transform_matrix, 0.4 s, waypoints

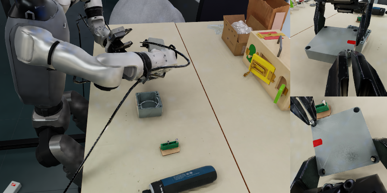R 285 11 75, -24 66 -71, 95 33 -2, 75. L 233 58 92, 55 -81 -19, -83 -57 1, 6. Camera 224 -698 580, 6 76 -65, 100 -8 1
right matrix: -0.218 0.945 -0.243 0.285 0.676 0.326 0.661 0.011 0.704 -0.020 -0.710 0.075; gripper: 0.075
left matrix: 0.111 -0.825 0.554 0.233 -0.148 -0.565 -0.812 0.058 0.983 0.008 -0.185 0.092; gripper: 0.006

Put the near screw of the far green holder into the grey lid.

right gripper: 0.060
left matrix: 0.108 -0.825 0.555 0.233 -0.140 -0.565 -0.813 0.057 0.984 0.011 -0.177 0.093; gripper: 0.002
